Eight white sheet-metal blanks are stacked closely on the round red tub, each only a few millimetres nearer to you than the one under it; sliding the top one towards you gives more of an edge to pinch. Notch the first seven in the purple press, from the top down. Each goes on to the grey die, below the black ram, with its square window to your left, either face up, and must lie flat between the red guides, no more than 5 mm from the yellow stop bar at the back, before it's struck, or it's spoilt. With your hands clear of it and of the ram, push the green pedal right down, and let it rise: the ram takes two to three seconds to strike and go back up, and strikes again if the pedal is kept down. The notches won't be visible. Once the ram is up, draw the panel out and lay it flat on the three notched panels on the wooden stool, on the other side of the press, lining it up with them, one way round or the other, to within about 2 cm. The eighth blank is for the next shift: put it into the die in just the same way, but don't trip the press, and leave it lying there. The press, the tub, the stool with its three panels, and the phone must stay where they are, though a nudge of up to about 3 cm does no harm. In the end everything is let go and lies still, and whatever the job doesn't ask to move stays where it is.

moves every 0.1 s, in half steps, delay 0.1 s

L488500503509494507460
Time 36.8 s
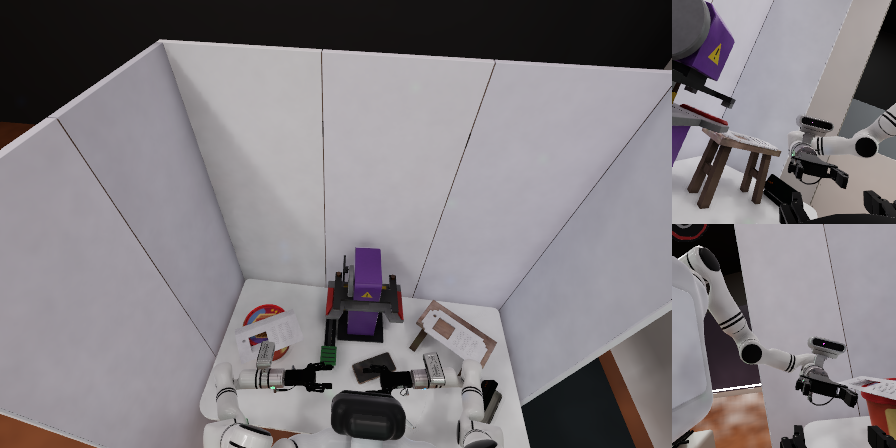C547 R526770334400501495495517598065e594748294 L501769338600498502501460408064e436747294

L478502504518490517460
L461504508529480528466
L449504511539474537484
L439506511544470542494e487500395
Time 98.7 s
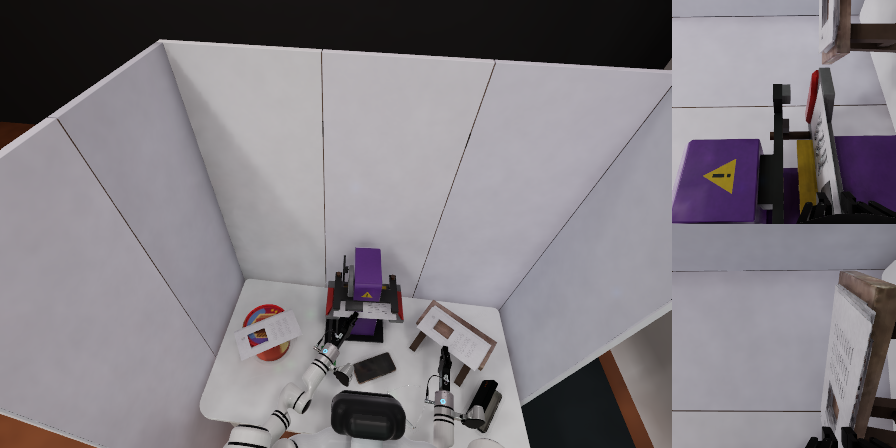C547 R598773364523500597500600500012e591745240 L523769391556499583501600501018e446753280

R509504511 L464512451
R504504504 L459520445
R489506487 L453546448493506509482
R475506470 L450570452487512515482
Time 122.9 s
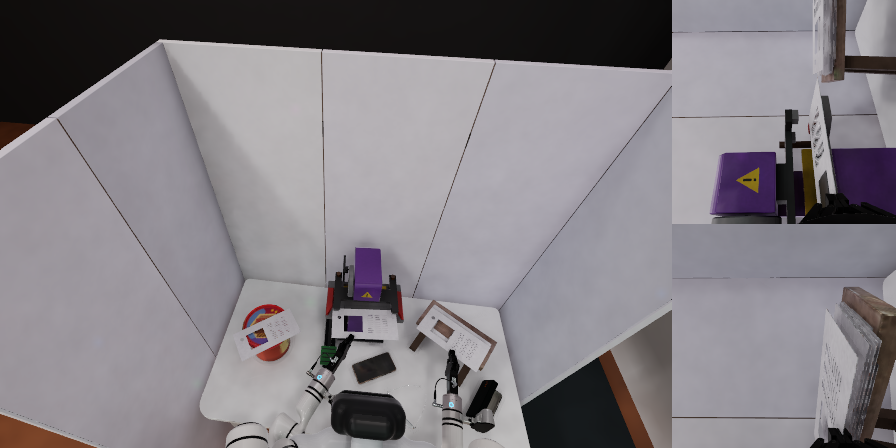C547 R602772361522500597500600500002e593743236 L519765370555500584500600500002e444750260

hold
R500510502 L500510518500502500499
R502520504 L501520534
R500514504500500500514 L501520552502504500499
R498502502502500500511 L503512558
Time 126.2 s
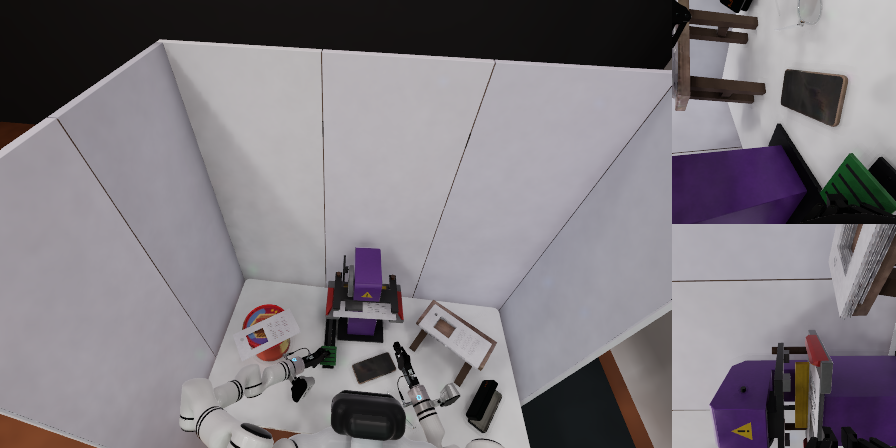C547 R552770367467500594499600500012e608743252 L500810373570553549457585469000e416727305

R446500545500486498500
R465498535500492500500
R485504517
R495502507e490506501
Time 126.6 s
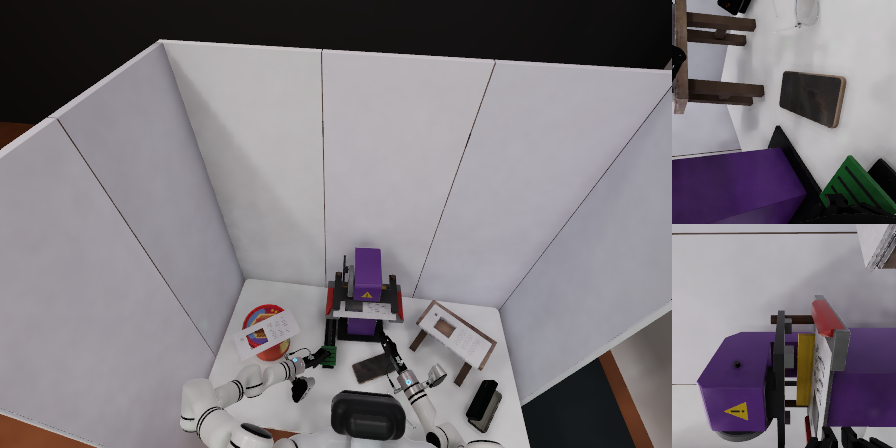C547 R542769376457500590500600500012e609746263 L500811372570553548457585470000e417728305

R498504500e491504495
R498504498
R498504498
R498504498
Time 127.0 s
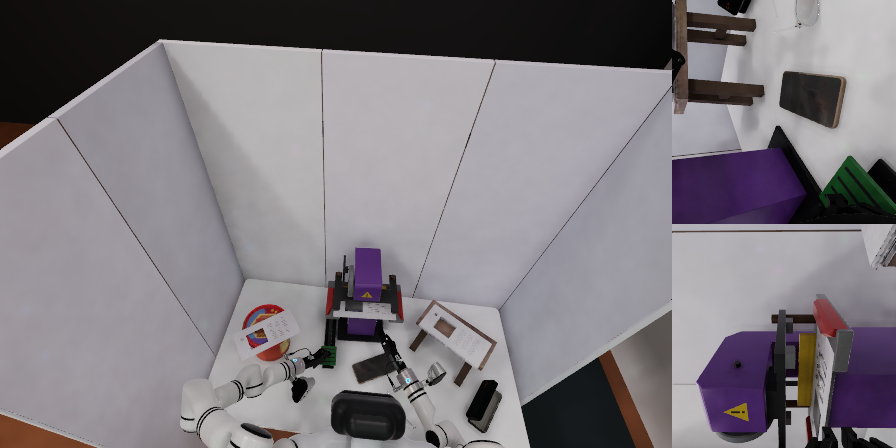C547 R542770376457500590500600500012e608746263 L500811372570553549457585470000e417728305

hold
hold
L500516500
L500534500
L502538498
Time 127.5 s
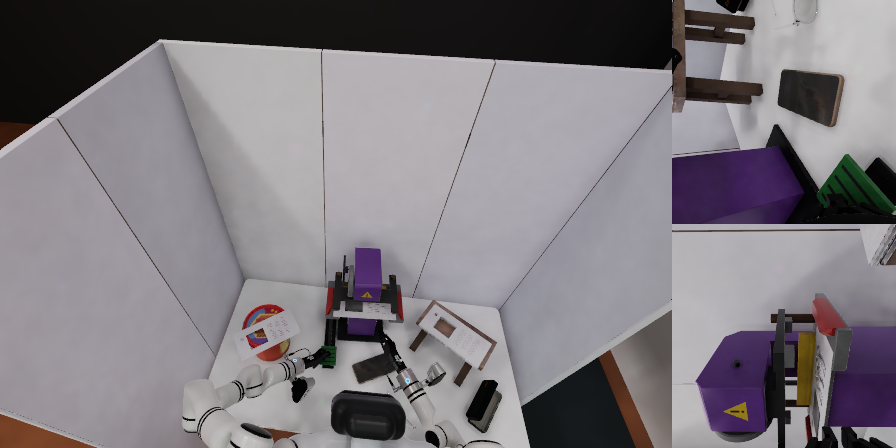C547 R542770376457500590500600500012e608746263 L499814373569553549457585470000e419730305

L504536496
L500536496
L500532496
L500520496
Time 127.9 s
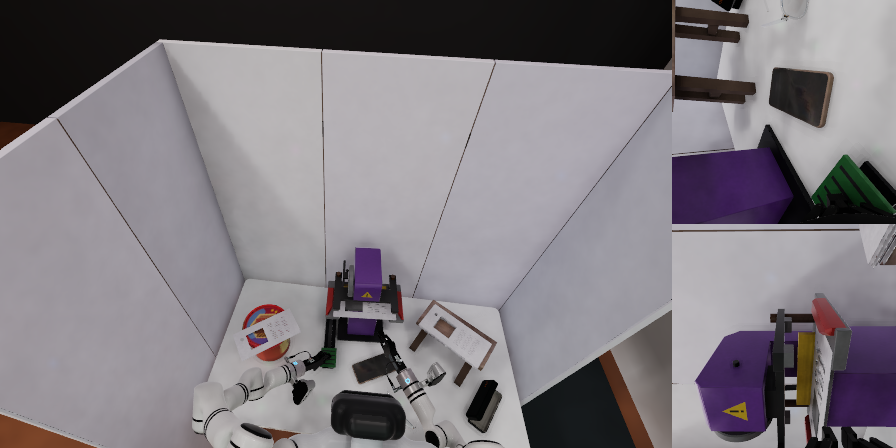C547 R542770376457500590500600500012e608746263 L500819373570552549458586470000e422733305

L500512496
L498486496
L498462496
L485444493502496502519
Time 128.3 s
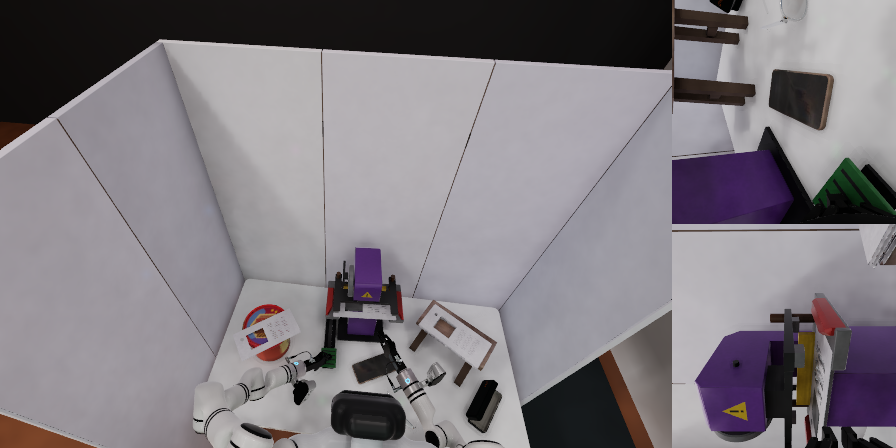C547 R542770376457500590500600500012e608746263 L501815372571551548458586470000e420733302

L475438488506490501519
L455452470512476495516e461516381
L440466457515466491500
L416480439517456488500
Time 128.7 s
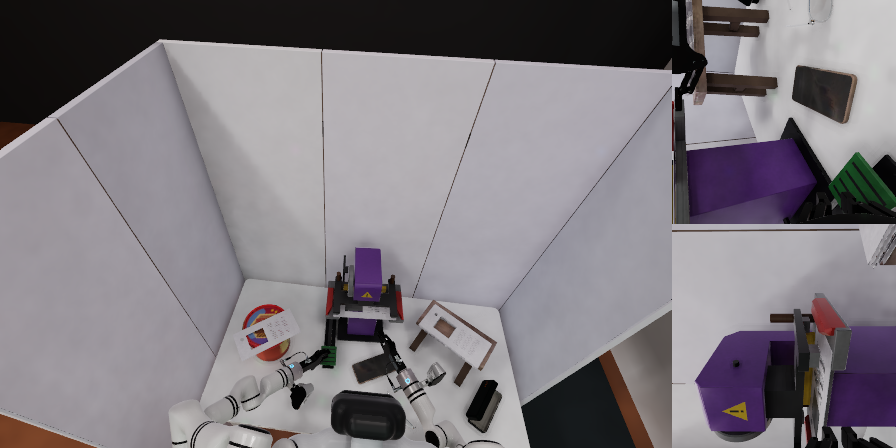C547 R542770376457500590500600500012e608746263 L496805369566546559463589473018e415731289

L408466440523452486500
L393462443525450484500
L385458454525450484500e592504359
L378460461525452486500e591502398
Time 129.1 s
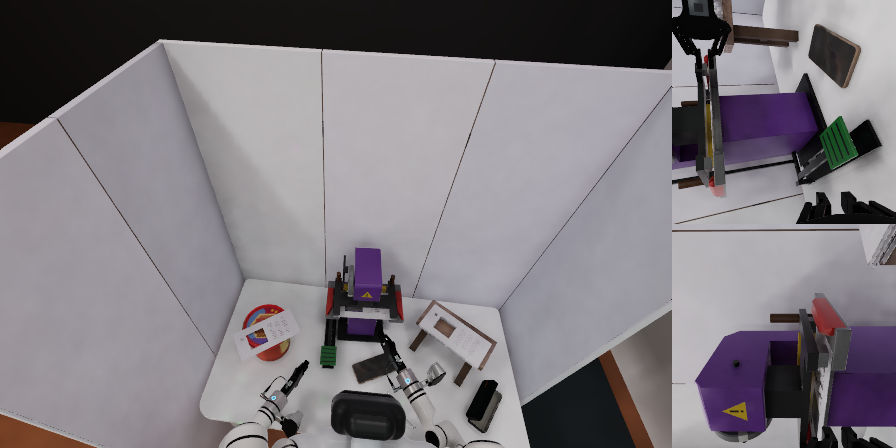C547 R542770376457500590500600500012e608746263 L476798358546528584480596479018e424737253

L380458462525454488500
L380458464523454488500
L383456466525456486500
L402466485521464488500
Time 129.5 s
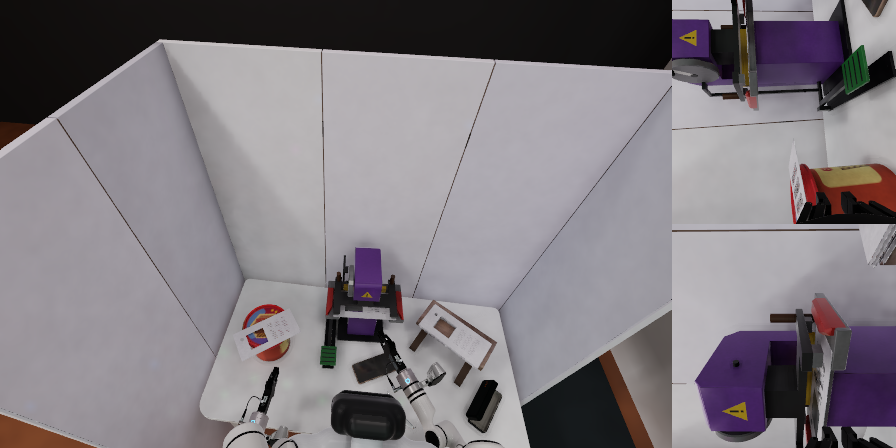C547 R542770376457500590500600500012e608746263 L451790350517509598494599492018e439738239

L420472505515472493500
L452480528510486495500
L473490541504494498500
L492496527
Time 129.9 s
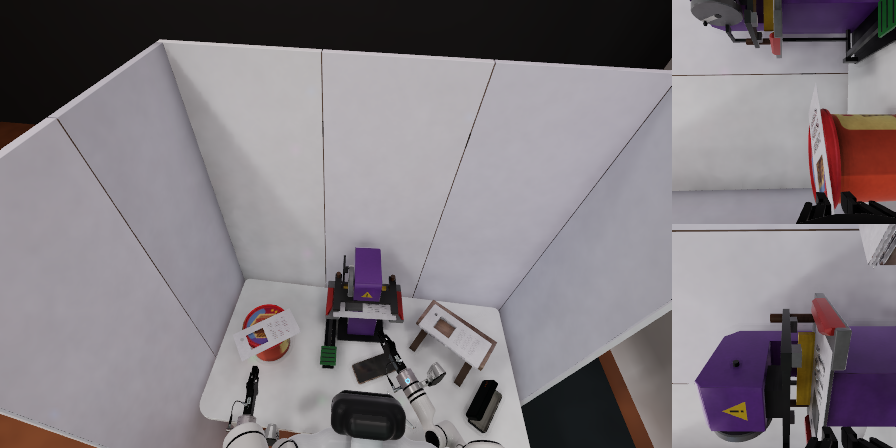C547 R542770376457500590500600500012e608746263 L437785352500500600500600500018e443740240

L499498510
hold
hold
hold
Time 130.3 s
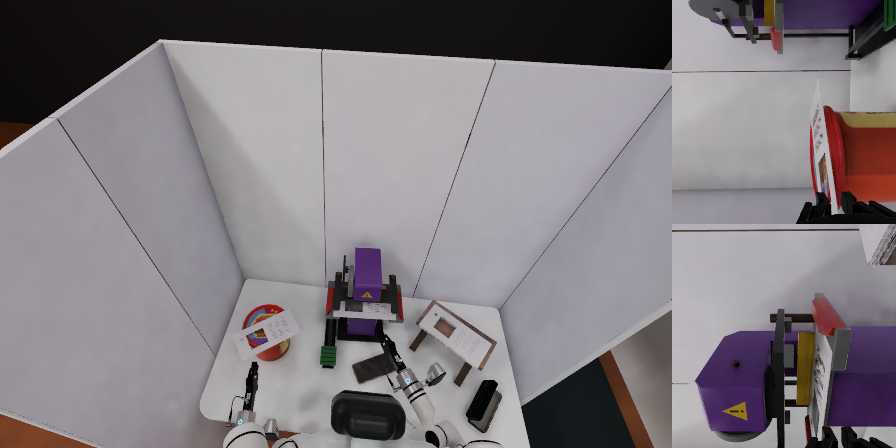C547 R542770376457500590500600500012e608746263 L436785354500500600500600500018e443741241

hold
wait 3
R493500517 L505508514500498500500
R485500533 L510514525500494500500
R477494552 L513514533
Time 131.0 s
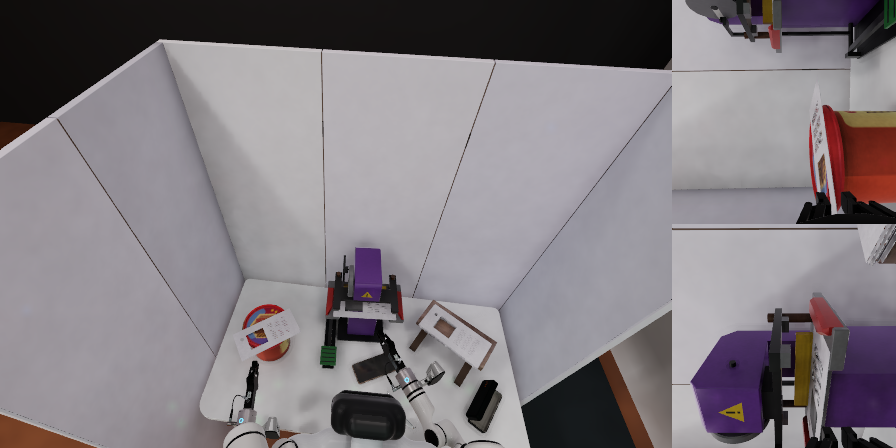C547 R541771378457501590500600499012e607747264 L436786356499500600499600500018e444742243

R471494559 L511512533500496500500
R474494548 L505506532
R479494534 L503500532
R484496527 L498498528e482506520
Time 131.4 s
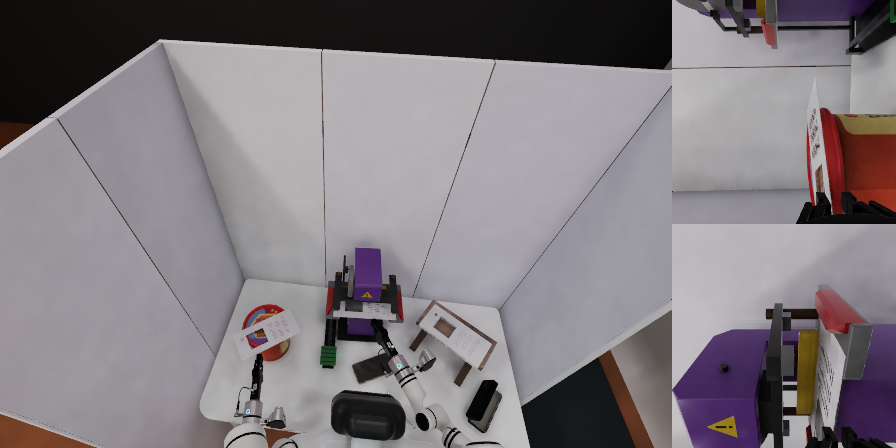C547 R537770387457501590500600499012e602750272 L438788362496500600499600500018e446745247

R486496527 L500500526e482504520
R491496517 L501500516500500498482
R497496506 L501500506500500500482
R500498502502502500488 L500500502500500500490
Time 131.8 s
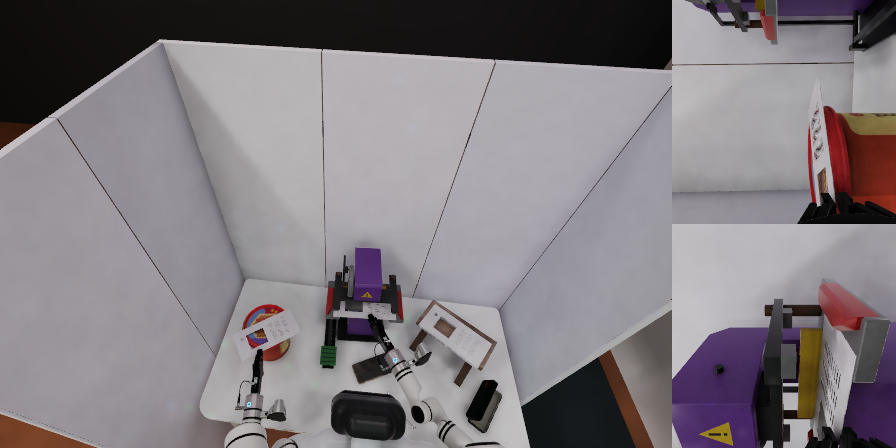C547 R534770391457501590500600500012e600750275 L438788366496500600500600500002e444746250

R500498504502502500488
R501482490500500502495 Le484498505
R502470476 L500498500e482496506
R518468454
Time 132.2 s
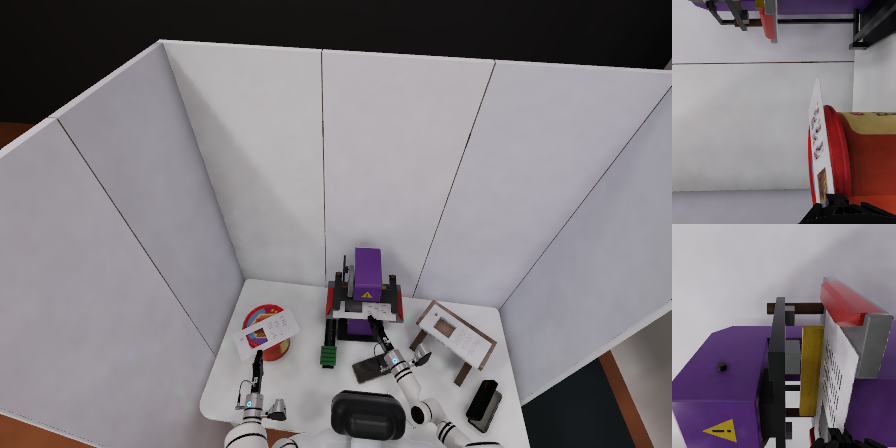C547 R534768390457500590500600500002e600750273 L438788367495500600500600500002e443746250

R533478439
R533494445
R527496459
R514494481
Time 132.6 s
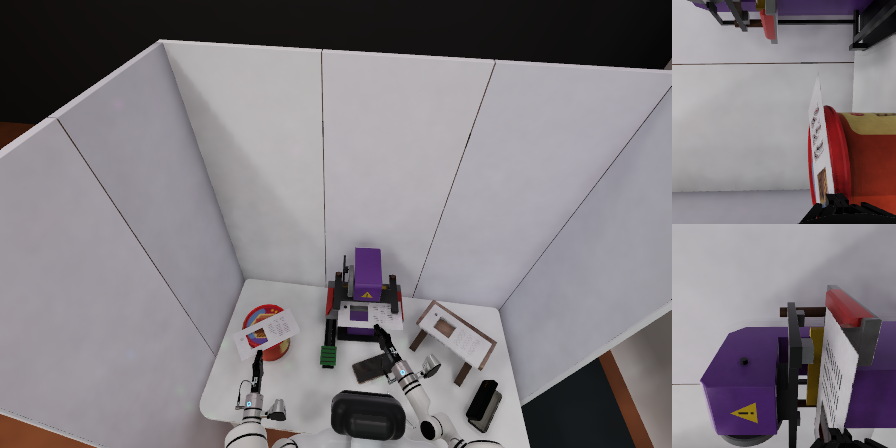C547 R538765379457501590500600499002e604748263 L438788367496500600500600500002e442746250

R508492495
R502492500
R500492500
R502494502
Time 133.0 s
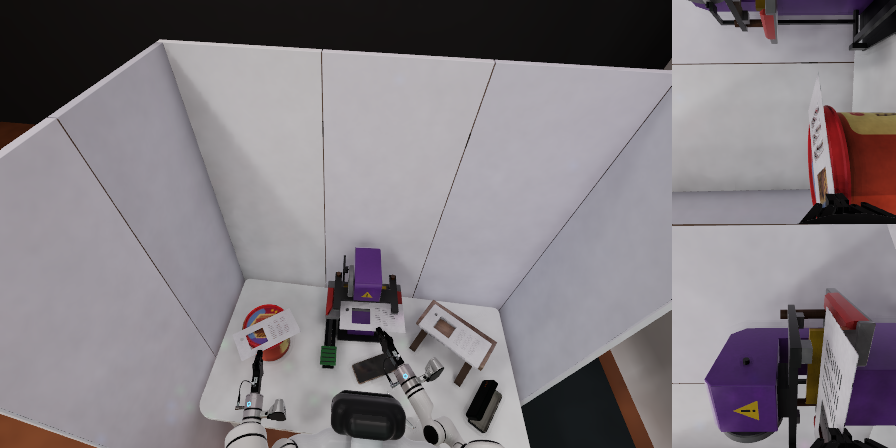C547 R540765377457501590500600499002e606747261 L438788367496500600500600500002e442746250

R500494502
R500494502
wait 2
R524498494502508500499 L502480502
R549498488500516500499 L504460502
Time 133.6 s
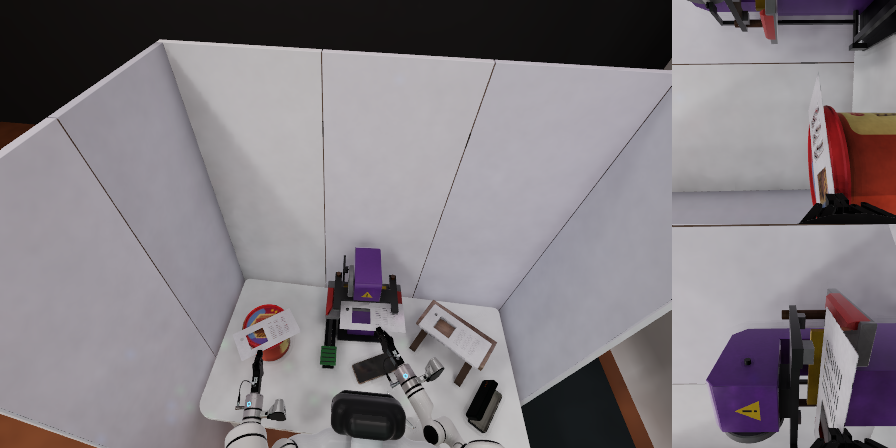C547 R540764377458500591500600500002e605747260 L438787367496500600500600500002e442745249

R586502478498526500499 L520438498500504500499
R612504472498534500499 L536430497500508500499
R632506466498540500499 L564422498500514500499
R635504464500542500499 L582426499498518500499
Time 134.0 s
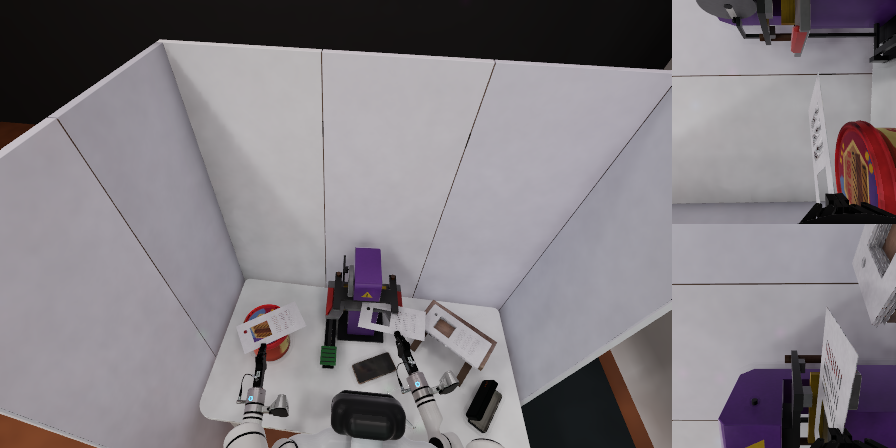C547 R562764372480500598500600500002e602745247 L446772367502499600500600501002e441741242

R637510462500542500499 L604450501498520500499
R637516462498542500499 L615478502500522500499
R627528465498538500499e459494466 L623498503498524498499
R616536468500536500499e462502481 L623496505500526500499
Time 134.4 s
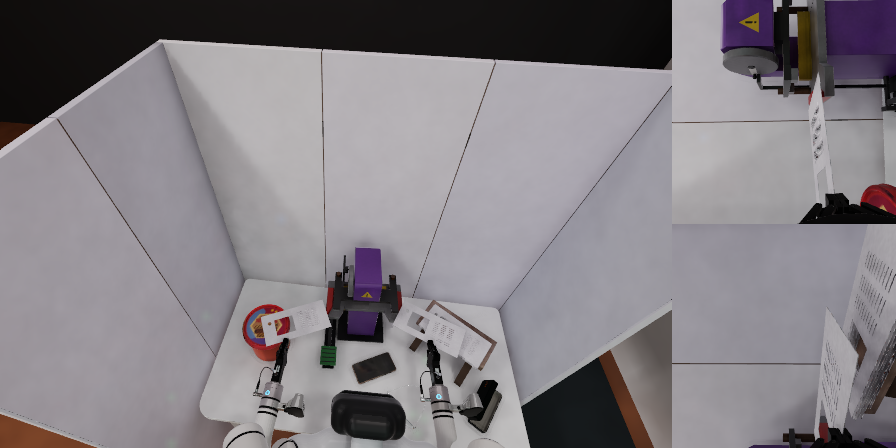C547 R586766366506500600500600500002e597742238 L466765368516500599500600500002e442739240

R580532475500526500499 L625496505502526500499
R555520483500518502499 L625498507502524500499e521526528
R527510492500508500499 L627498507500524498499e525528532
R510506497 L625498507500524498499
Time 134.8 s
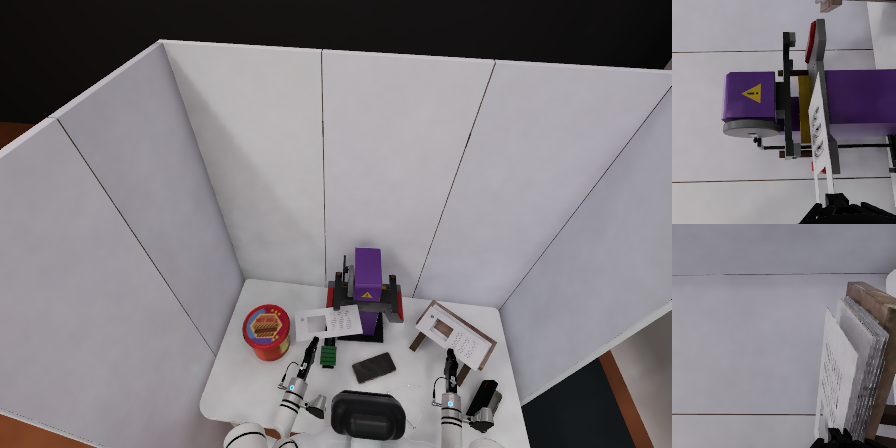C547 R602771361522500598500600500002e592743236 L492765369534500594499600500002e444744245

L615498506500524500499
L605498505500522500499
L577496503502516500499
L553498503502510500499
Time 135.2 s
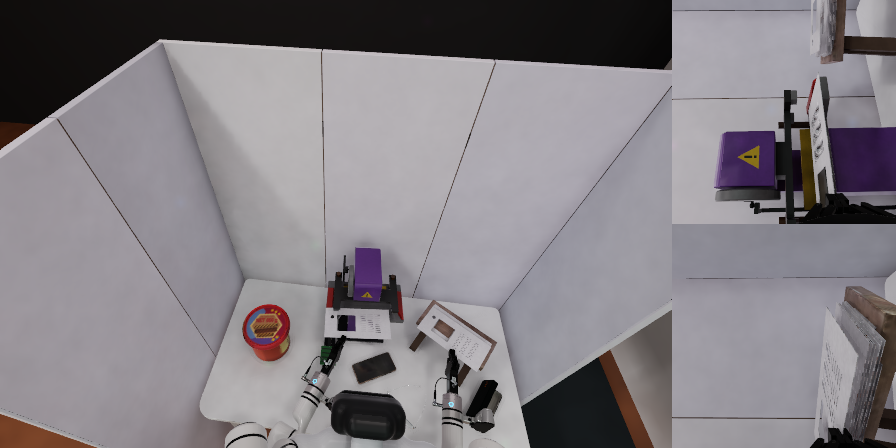C547 R602771361523499597500600501002e592743236 L514765369548500588500600500002e446748253

L524498502
Re510498501 L510498501
Re510498501
hold
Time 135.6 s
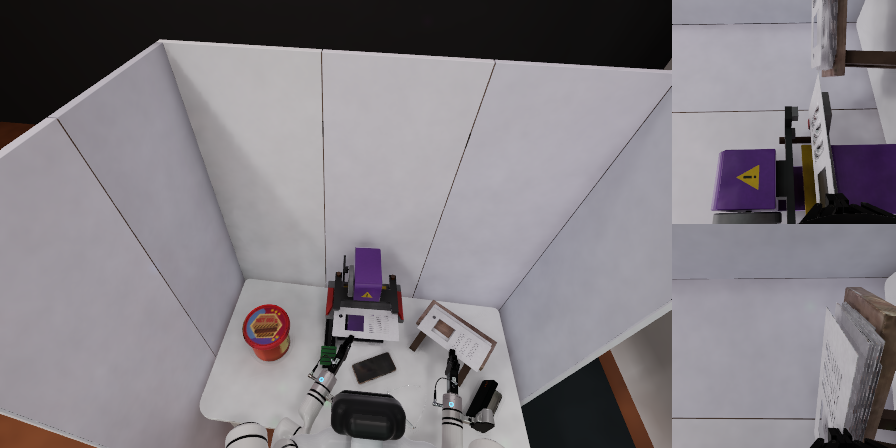C547 R602771361523499597500600501002e593743236 L519765370551500586500600501002e448750256

hold
hold
hold
hold
hold
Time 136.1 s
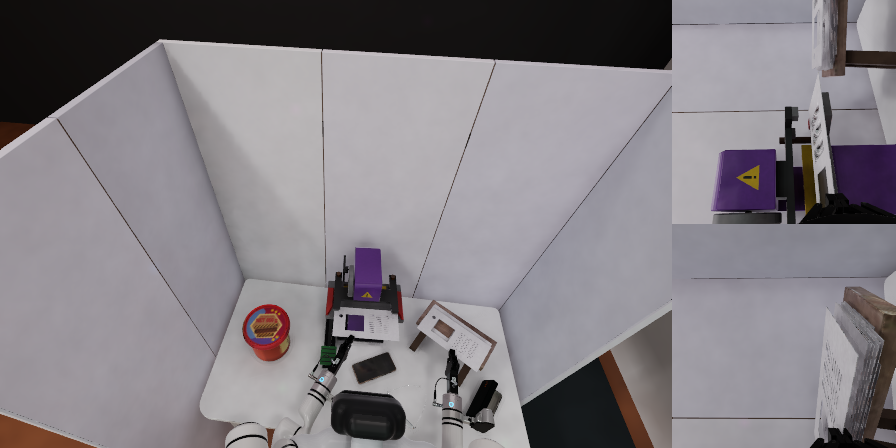C547 R602771361523500597500600500002e593743236 L519765370551500586500600501002e448750256

hold
R500508502 L497510516
R502520502 L497522532500496500499
R500514502500500500514 L498520546
R498502502500500500511 L503512556
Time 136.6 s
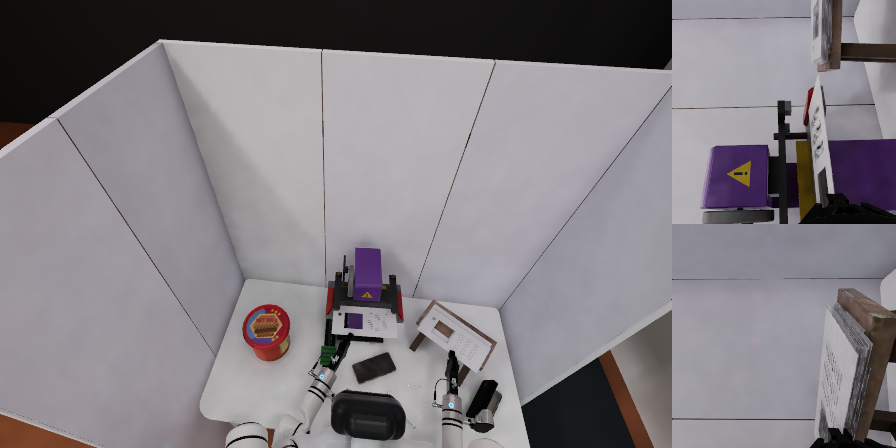C547 R603774361523500597500600500003e594743237 L519769375550500587499600500002e449751261

R498500502500500500508 L503504560
R498504500 L505500556
R495504484 L504498542
R493504468e507486483 L503498530
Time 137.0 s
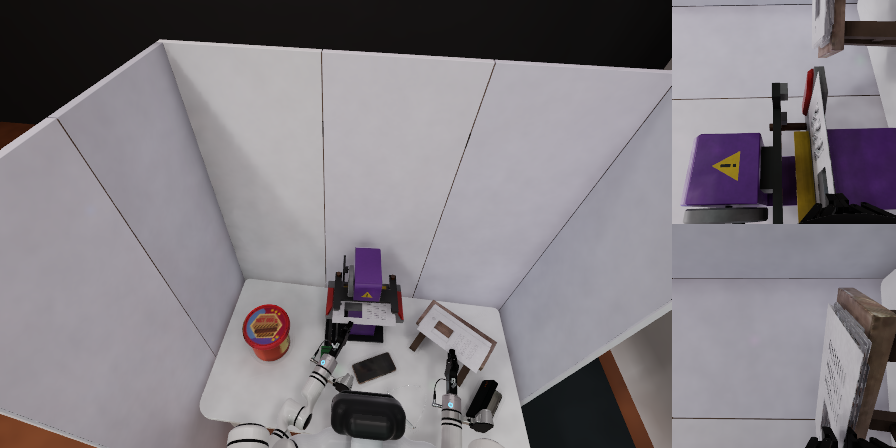C547 R602774361523500597501600500012e594743237 L519770385550499587499600501002e451753269

R490502473e505488486 L502500524
R489498485 L502502522
R477492508 L501502514
R468490523 L501500506
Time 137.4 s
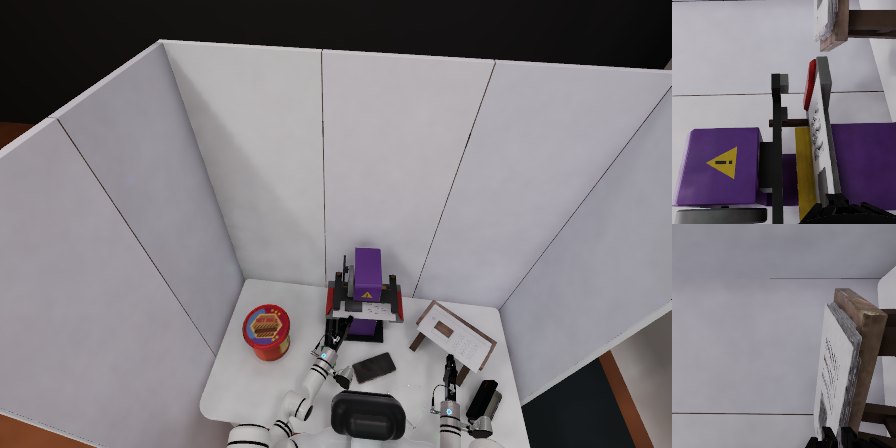C547 R599774358523500597501600500012e593742236 L520770390550499587499600501002e451754274

R476492528 L500500502500500498518
R492496525 L498502500498500498518
R506498522 L498502500498500500514
R512498521 L498506500
